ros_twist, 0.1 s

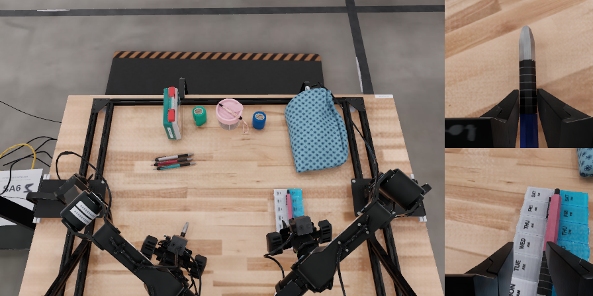R -97 -175 90, 72 22 -66, 23 -97 -6, 25. L -148 143 54, 64 -10 -76, -33 -93 -16, 13. Camera -305 5 1044, 43 1 -90, 0 -100 -1

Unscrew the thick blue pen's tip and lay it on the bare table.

right_twist: {linear: {x: -0.001, y: 0.030, z: 0.025}, angular: {x: 0.17, y: 0.06, z: 0.42}}
right_gripper: {position: 0.026}
left_twist: {linear: {x: 0.035, y: -0.018, z: 0.023}, angular: {x: 0.24, y: -0.27, z: -0.65}}
left_gripper: {position: 0.000}
